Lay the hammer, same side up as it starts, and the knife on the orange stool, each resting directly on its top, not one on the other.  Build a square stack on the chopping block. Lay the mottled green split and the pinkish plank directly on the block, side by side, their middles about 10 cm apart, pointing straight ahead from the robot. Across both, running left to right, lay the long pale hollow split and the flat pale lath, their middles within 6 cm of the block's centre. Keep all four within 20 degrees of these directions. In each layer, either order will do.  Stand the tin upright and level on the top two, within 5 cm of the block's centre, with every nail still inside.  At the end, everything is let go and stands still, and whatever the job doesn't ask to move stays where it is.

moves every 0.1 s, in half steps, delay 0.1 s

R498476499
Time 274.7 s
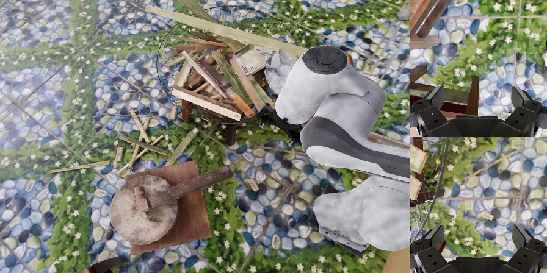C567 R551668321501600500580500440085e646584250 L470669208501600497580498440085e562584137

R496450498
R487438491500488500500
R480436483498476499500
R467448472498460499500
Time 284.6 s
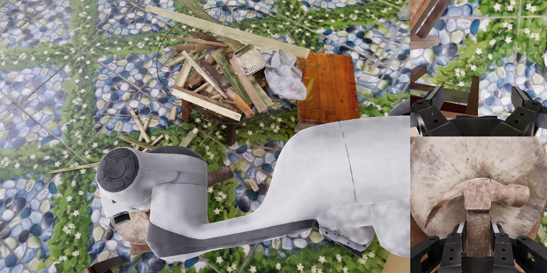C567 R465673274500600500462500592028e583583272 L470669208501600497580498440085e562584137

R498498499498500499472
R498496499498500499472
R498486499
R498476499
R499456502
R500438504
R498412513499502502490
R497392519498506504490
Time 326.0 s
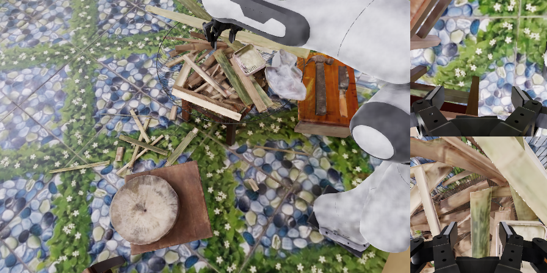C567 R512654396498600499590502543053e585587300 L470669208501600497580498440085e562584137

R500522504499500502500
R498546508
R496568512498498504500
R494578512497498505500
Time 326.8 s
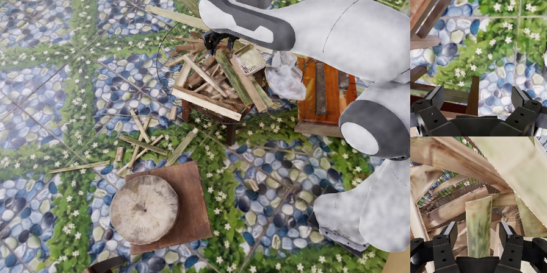C567 R512666398499600497591502542053e582590302 L470669208501600497580498440085e562584137

R496530498501494507500
R497528496501496507500
R497528496501496507500
R496528498501496507500
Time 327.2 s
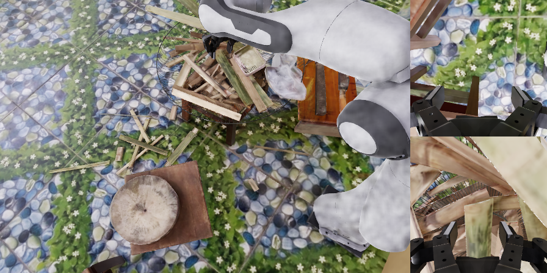C567 R511669399498600497591503542053e582590303 L470669208501600497580498440085e562584137

R496528498501496507500
R498528499501496507500
R498522499501496507500
R499516497501496507500
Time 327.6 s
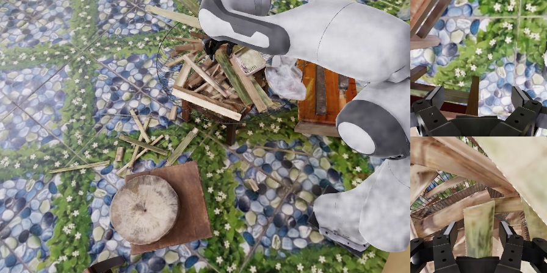C567 R511671399498600497591503542053e581590303 L470669208501600497580498440085e562584137

R499512497501494507500
R499508497502494505500
R499508497502494505500
R499508497502496505500
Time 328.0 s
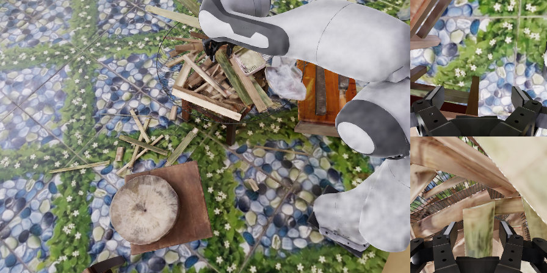C567 R511673399498600497591503542053e581591303 L470669208501600497580498440085e562584137

R500506496500496504500
R503502495
R503498495
R503494495
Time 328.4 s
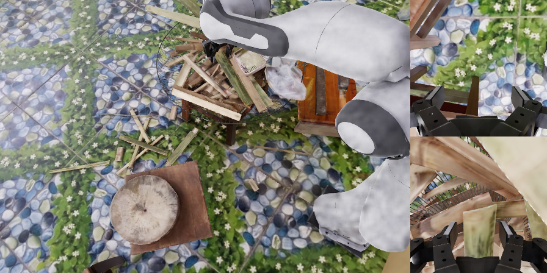C567 R511674399496600498590504544053e581591303 L470669208501600497580498440085e562584137

R500494496
R500494496
R501496498
hold
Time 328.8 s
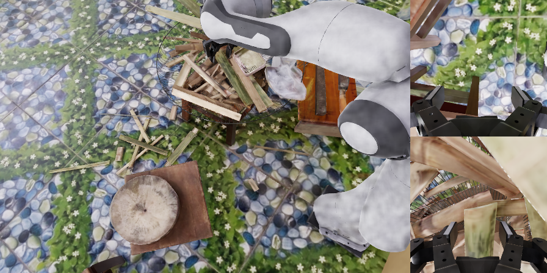C567 R511673398496600498590505544053e582590303 L470669208501600497580498440085e562584137

hold
hold
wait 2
R500502500500500500460
R500500500500500500460
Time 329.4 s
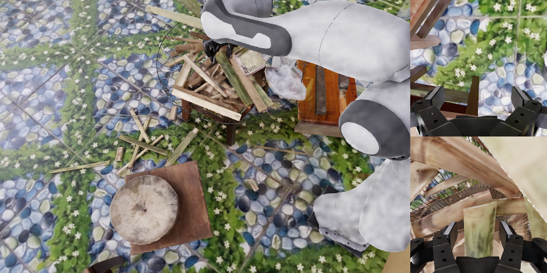C567 R511673398496600498590505544051e582590303 L470669208501600497580498440085e562584137

R500500500500500500460
R499500502500500500460
R499500502500500500463
R499500502500500500463
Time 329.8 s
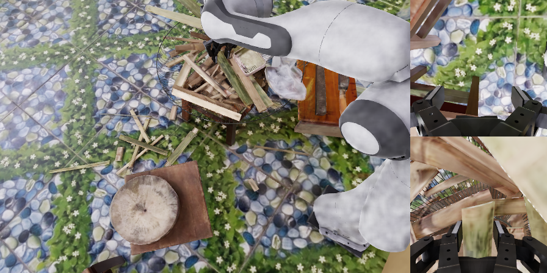C567 R511673398496600498590505544037e582590303 L470669208501600497580498440085e562584137

R497500501500502500463
R496498500500504500490
R492498498500508500490
R490496497500510500490
R487488495500512500490
R485482495500510500490
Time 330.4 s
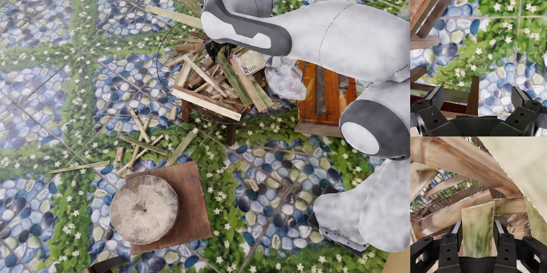C567 R511673398495600498590505543037e582590303 L470669208501600497580498440085e562584137

R481466493500508500490
R479452492500506500490
R478432486
R476418481499502497490
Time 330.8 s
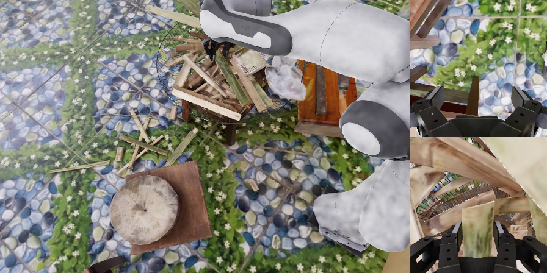C567 R509671398494600498591506541037e582590302 L470669208501600497580498440085e562584137

R470410476499496497490
R464406473500494496490
R465418476500494496490
R470430480501494494490
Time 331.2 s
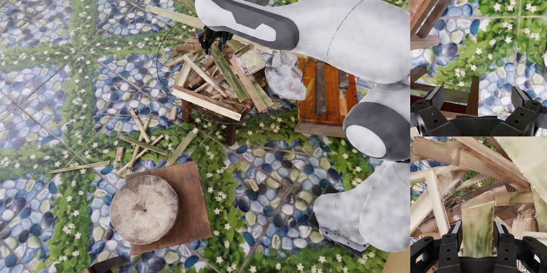C567 R504659394493600497590508544037e583589301 L470669208501600497580498440085e562584137

R483456489501498494490
R493476496502500492490
R501490503502502492490
R503496504502502492490
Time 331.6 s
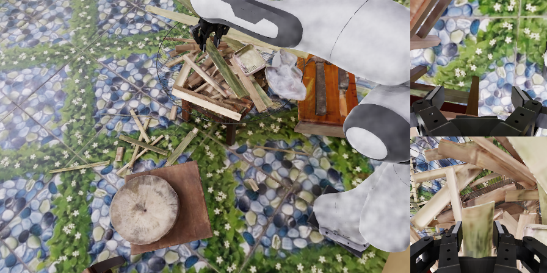C567 R501652392492600497588509546037e583589301 L470669208501600497580498440085e562584137

R502498505502502492490
R502498505502502492490
R501498507502502492490
R501498507503502495490
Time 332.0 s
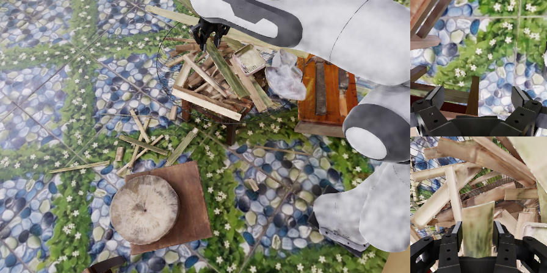C567 R501652391493600496588508546037e583589301 L470669208501600497580498440085e562584137

R499500506
R500500504
hold
hold
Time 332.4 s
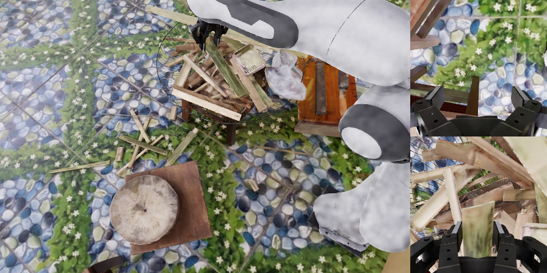C567 R501652392495600497589505546037e581590301 L470669208501600497580498440085e562584137

hold
hold
hold
hold
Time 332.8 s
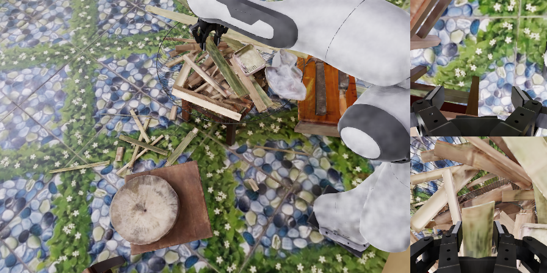C567 R501652393495600498589505545037e581590301 L470669208501600497580498440085e562584137

R488500476500498500490
R476500454501494498490
R465500433501492498490
R459500417501490498490
R459500408500488500490
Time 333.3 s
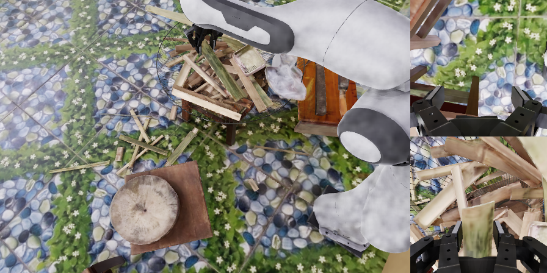C567 R498652389496600498588504547037e580590300 L470669208501600497580498440085e562584137

R466500404500488500490
R469500406500488500490
R471500407502488501490
R471500407501488503490
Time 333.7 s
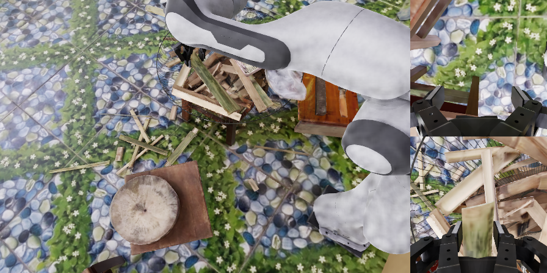C567 R489652375499600498585502553037e579589296 L470669208501600497580498440085e562584137

R468500408501488503490
R468500409501490503490
R467502411503490504490
R467502411504488502490
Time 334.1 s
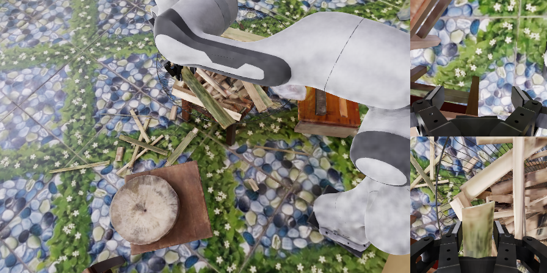C567 R482651363500600498581501558037e579587292 L470669208501600497580498440085e562584137

R464504412504488502490
R464502412503488504490
R464502412503488504490
R465502415503488504490
